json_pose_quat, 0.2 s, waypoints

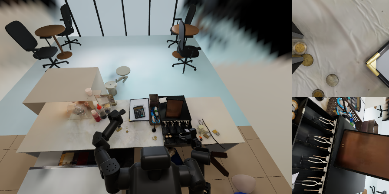R 366 -321 162, 81 23 -55, 28 -96 1, 107. L 518 321 37, -7 -7 -100, -69 -71 10, 33. Camera -89 47 1243, 64 -2 -77, -4 -100 0
{"right": {"position": [0.366, -0.321, 0.162], "rotation": [0.064, -0.870, -0.127, -0.472], "gripper": 0.107}, "left": {"position": [0.518, 0.321, 0.037], "rotation": [0.044, 0.926, -0.375, -0.019], "gripper": 0.033}}

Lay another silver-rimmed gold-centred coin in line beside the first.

{"left": {"position": [0.518, 0.319, 0.019], "rotation": [0.046, 0.926, -0.375, -0.019], "gripper": 0.032}}
